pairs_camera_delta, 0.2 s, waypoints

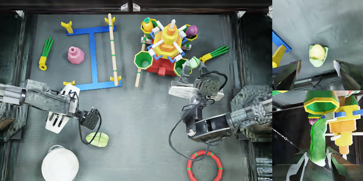R 175 -82 751, 9 -90 44, -98 -15 -11, 32. L -259 62 846, -30 13 94, -38 89 -24, 60. Camera 908, 0 -26 -97

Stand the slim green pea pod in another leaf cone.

R: position x=-2 y=-1 z=+4 rotation rx=+1.7 ry=+0.3 rz=+0.5 grip=-32 | L: position x=-1 y=+2 z=+7 rotation rx=+0.6 ry=-1.2 rz=+0.9 grip=+1
